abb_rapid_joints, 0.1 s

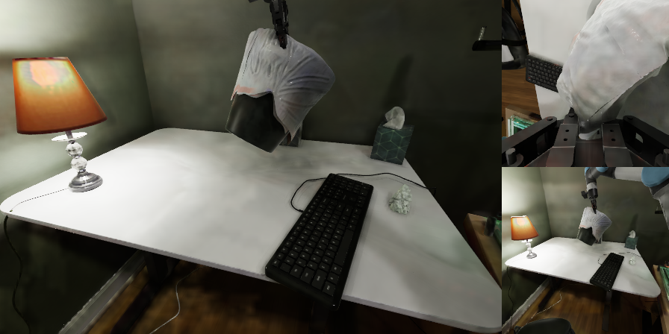R joints -209 -58 43 -58 -91 -44, 615 -192 402, -25 13 -96, 24 -95 -19, 13. Camera 367 424 389, 44 -78 -44, -88 -48 0
MoveAbsJ [-209.2,-57.7,42.7,-58.3,-90.5,-44.3], vmax, fine, tool0;
g_MoveTo 13.1;

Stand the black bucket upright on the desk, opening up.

MoveAbsJ [-202.3,-53.9,40.8,-59.8,-96.8,-42.9], vmax, fine, tool0;
g_MoveTo 0.2;
